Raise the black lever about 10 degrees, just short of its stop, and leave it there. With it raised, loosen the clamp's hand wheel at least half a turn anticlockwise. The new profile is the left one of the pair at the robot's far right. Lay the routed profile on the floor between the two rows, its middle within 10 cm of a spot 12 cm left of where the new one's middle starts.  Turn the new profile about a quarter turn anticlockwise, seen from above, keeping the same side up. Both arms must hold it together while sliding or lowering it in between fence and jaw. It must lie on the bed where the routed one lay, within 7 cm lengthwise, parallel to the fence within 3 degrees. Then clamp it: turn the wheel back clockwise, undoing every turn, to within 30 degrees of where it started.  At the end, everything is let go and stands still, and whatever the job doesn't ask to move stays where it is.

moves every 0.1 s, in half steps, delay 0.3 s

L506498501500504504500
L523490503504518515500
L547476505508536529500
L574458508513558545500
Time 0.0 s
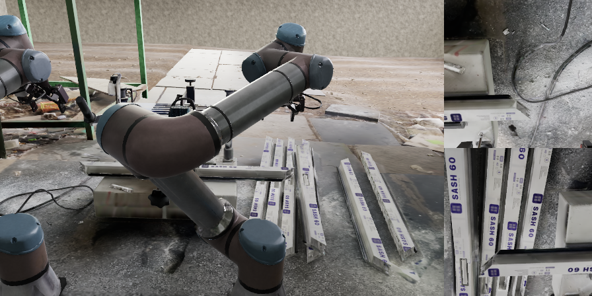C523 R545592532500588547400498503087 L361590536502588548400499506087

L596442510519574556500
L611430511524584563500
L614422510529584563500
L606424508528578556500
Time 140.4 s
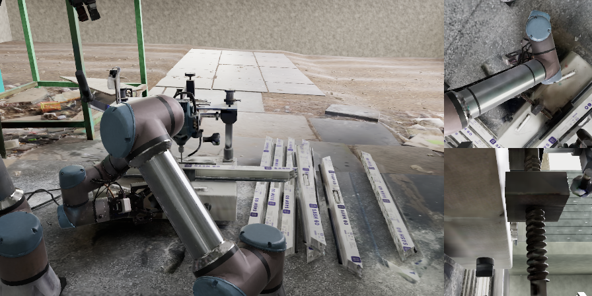C523 R454660520593503537502400501073 L413519507525596510439508579087

R495506497499512547500
R495506497498512548500
R495506497498512548500
R495506497497512550500
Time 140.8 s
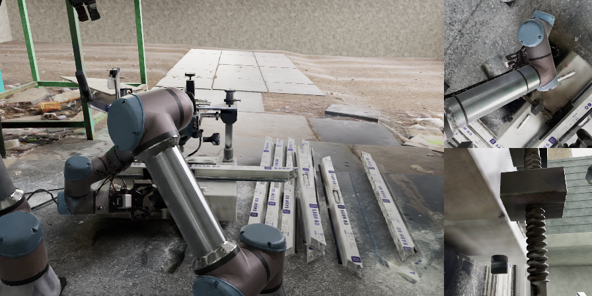C523 R454660520593518533519402501073 L413519507525596510439508579087

R495506497497512550500
R493506496496510549500
R492506498496510549500
R492506498496510549500
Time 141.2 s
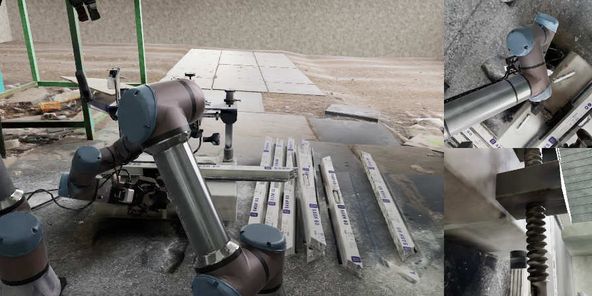C523 R453661520589535528536407500073 L413519507525596510439508579087

R492504498494510548500
R492504498494510548500
R490504497494510548500
R490504497495508547500
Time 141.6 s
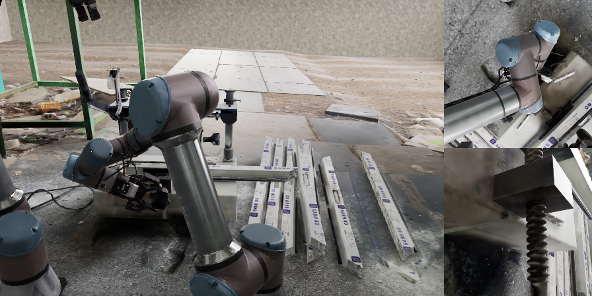C523 R453662520581555523556417500073 L413519507525596510439508579087

R490502497495508547500
R490502497493508546500
R490502497493508546500
R490502497493508546500
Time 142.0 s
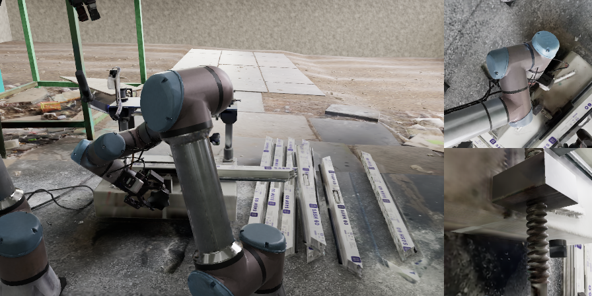C523 R452663520569570518571429500073 L413519507525596510439508579087

R490500497493506546500
R490500497493506546500
R490500497491506545500
R490498497491504545500
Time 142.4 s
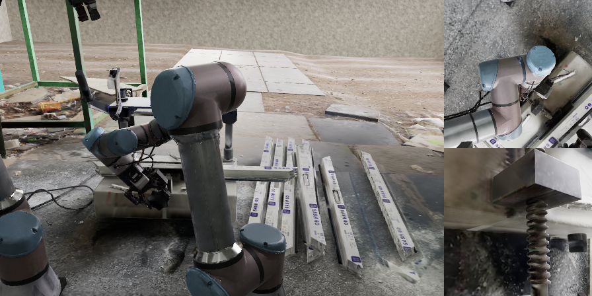C523 R451663520556582513583444499073 L413519507525596510439508579087

R490498497491504545500
R490498497492504543500
R490498497492504543500
R492498498492502543500
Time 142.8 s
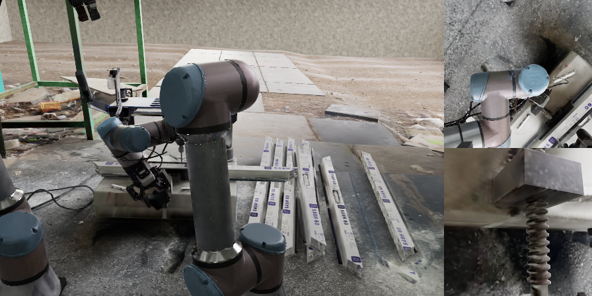C523 R451663519540591509592460499073 L413519507525596510439508579087

R492496498493502541500
R492496498493502541500
R492496498491502540500
R492496498491502540500
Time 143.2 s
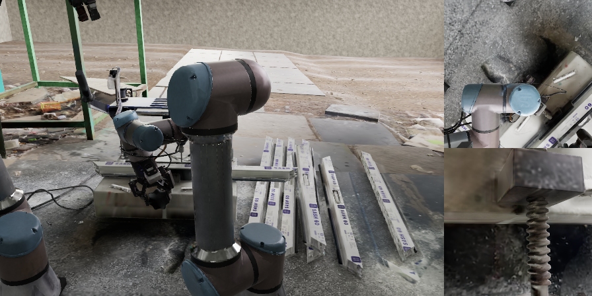C523 R450663519523597505597477498073 L413519507525596510439508579087

R492496498491500540500
R492496498491500540500
R492494498493500541500
R494494499493500541500
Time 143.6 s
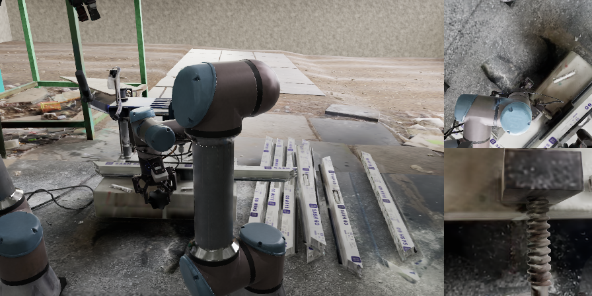C523 R449663519507600501600493498073 L413519507525596510439508579087

R494494499493500541500
R495496497495498533500
R496496498496498527500
R498498499498498517500
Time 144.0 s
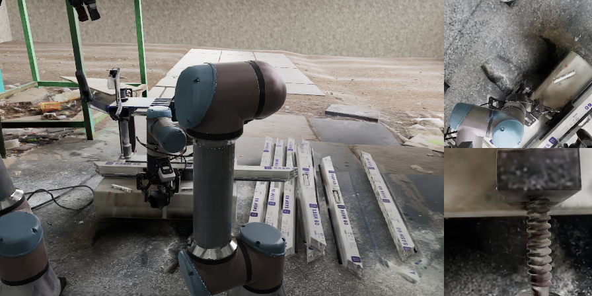C523 R448663519490599497599510498073 L413519507525596510439508579087

R498498499499500511500
hold
hold
R500498500499500502515
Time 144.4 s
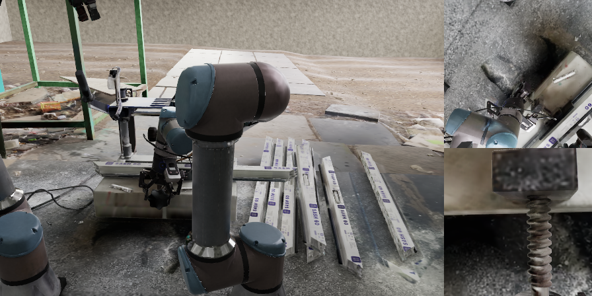C523 R447663519480598495598520498073 L413519507525596510439508579087

R500498500500500500515
R500498500500500500515
R500498500500500500515
R500498500502500496500
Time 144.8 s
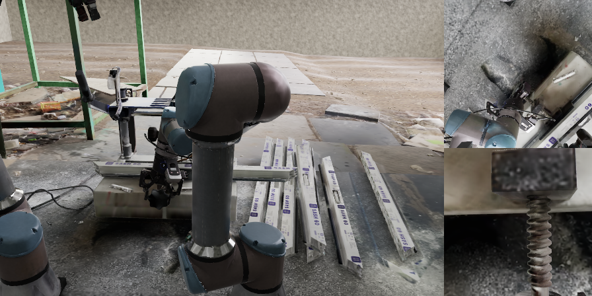C523 R447663519478598495598521498073 L413519507525596510439508579087

R502498501502500492500
R504500502505500480500
R506502501508500470500
R508504502510500458500
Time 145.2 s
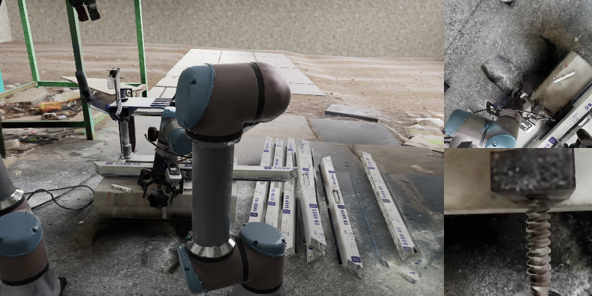C523 R448663518479598495598521497087 L413519507525596510439508579087

R510504503512500450500
R510504503513500442500
R513502502514498440500
R513502502516498436500
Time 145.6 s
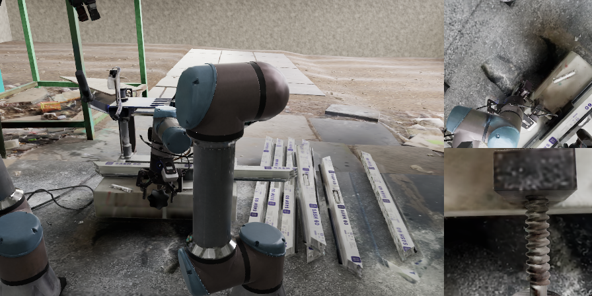C523 R448663519490599497599510498087 L413519507525596510439508579087

R513500502514496436500
R512498504514494436500
R512498504514494436500
R510498503514492436500
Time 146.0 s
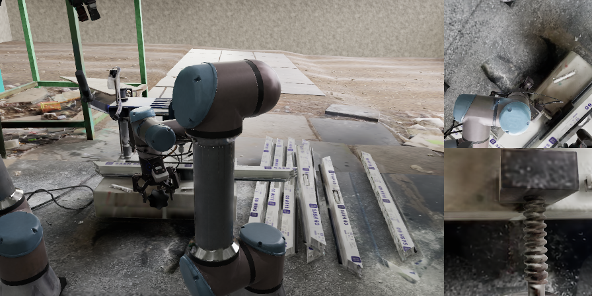C523 R450663519518598504598482498087 L413519507525596510439508579087

R510496503514492436500
R510496503514490436500
R507494504512490435500
R507494504512488435500
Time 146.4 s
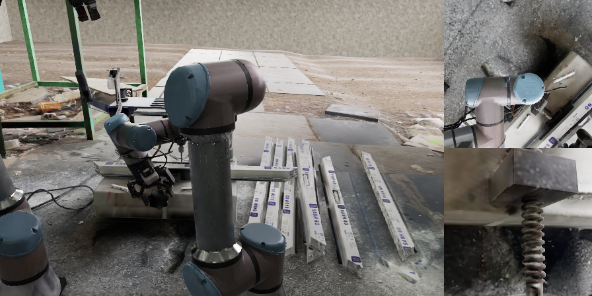C523 R451663519541591509591459499087 L413519507525596510439508579087

R507494504512488436500
R507494504510486436500
R505492503510486436500
R505492503508486435500
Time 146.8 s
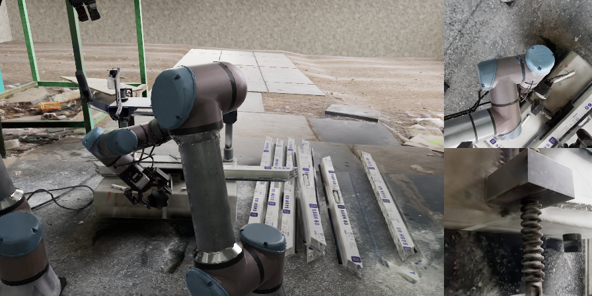C523 R453662519563576516577436499087 L413519507525596510439508579087

R504492502508484435500
R503494504505484436500
R503494504505484436500
R503494504504484435500
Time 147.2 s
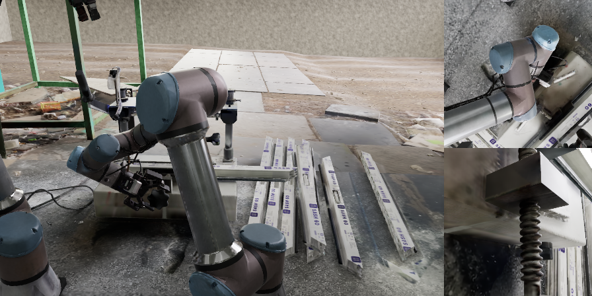C523 R454661520582552523554416500087 L413519507525596510439508579087

R501494503504482435500
R501492503503482436500
R498492504501482436500
R498494504499484444500
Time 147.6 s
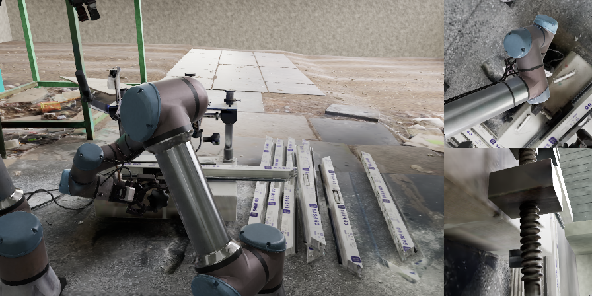C523 R454660520591528530529404500087 L413519507525596510439508579087

R498496504500486451500
R497498501499490466500
R497500501499494479500
R500500500499496488500
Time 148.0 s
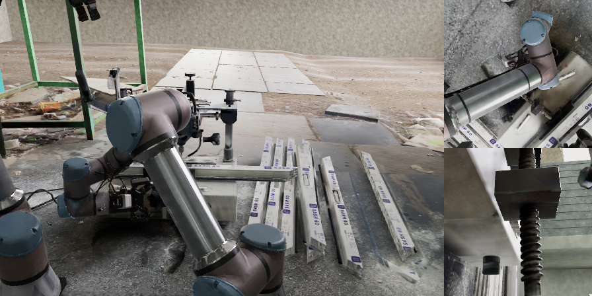C523 R454658520593504537504400501087 L413519507525596510439508579087

R500502500499498493500
R500502500499500497487
R500502500499500497487
R500502500500500500487
